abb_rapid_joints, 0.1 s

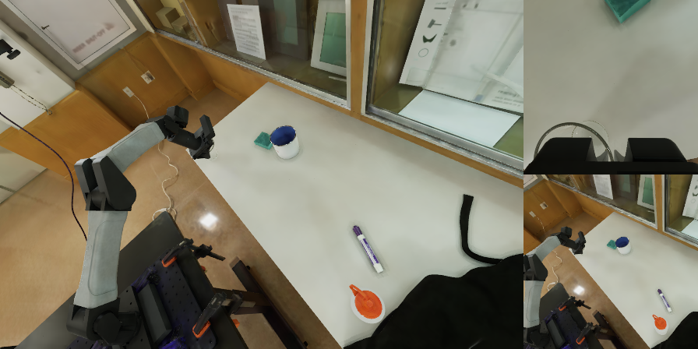R joints 39 158 139 -52 12 63, 449 364 60, 38 3 -92, -40 -90 -20, 7. Camera 409 -328 617, 17 60 -79, 70 -64 -33
MoveAbsJ [38.8,158.5,139.2,-51.7,12.4,62.7], vmax, fine, tool0;
g_MoveTo 6.9;

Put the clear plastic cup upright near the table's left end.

MoveAbsJ [38.9,158.5,139.6,-52.1,12.4,63.0], vmax, fine, tool0;
g_MoveTo 5.3;
